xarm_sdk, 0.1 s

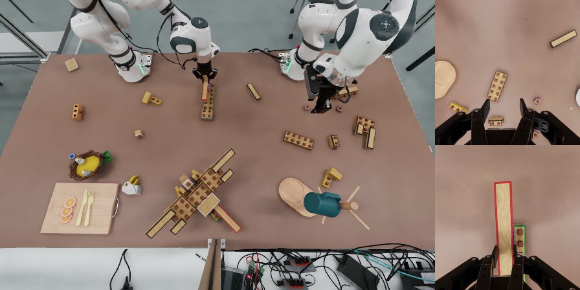R 114 -55 85, -1 -1 -100, 6 100 -1, 32. L 412 422 281, 0 0 -100, -100 2 0, 59. Camera 827 28 939, -34 -2 -94, 0 100 -2
right.set_servo_cartesian([113.6, -55.2, 85.1, -179.6, -0.4, 176.4])
right.set_gripper_position(299)
left.set_servo_cartesian([412.3, 422.0, 281.1, 179.8, -0.3, -90.9])
left.set_gripper_position(563)

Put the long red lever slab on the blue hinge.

right.set_servo_cartesian([109.6, -52.4, 83.3, -180.0, -0.2, 175.8])
right.set_gripper_position(2)
left.set_servo_cartesian([412.3, 422.0, 281.0, 179.8, -0.2, -90.8])
left.set_gripper_position(564)
